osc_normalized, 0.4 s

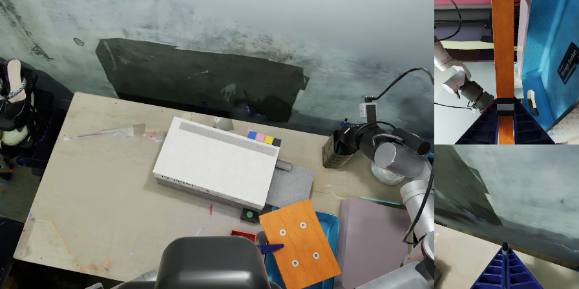R 555 -447 159, 74 20 -65, 15 -98 -14, 5. L 187 -223 116, 13 -99 1, 0 -1 -100, 18. Camera 76 -23 1221, 36 -2 -93, -2 -100 2

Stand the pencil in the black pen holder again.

[-0.004, 0.000, 0.092, 0.005, -0.055, 0.004, 1.00, 0.000, 0.000, 0.000, 0.000, 0.000, 0.000, 1.00]
